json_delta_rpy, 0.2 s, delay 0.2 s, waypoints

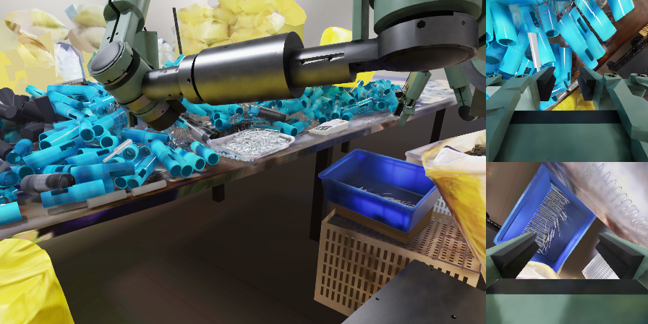R 414 -457 38, 28 0 -96, 59 -79 18, 75. L 583 459 145, 6 -2 -100, -74 -67 -3, 33. Camera -139 767 329, 71 -61 -35, -65 -76 0

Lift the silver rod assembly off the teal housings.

{"right": {"position": {"x": 0.0, "y": -0.1, "z": -0.1}}, "left": {"position": {"x": 63.5, "y": 0.8, "z": -27.9}, "rotation": {"roll": 0.1, "pitch": -0.3, "yaw": -0.5}, "grip": 0.47}}
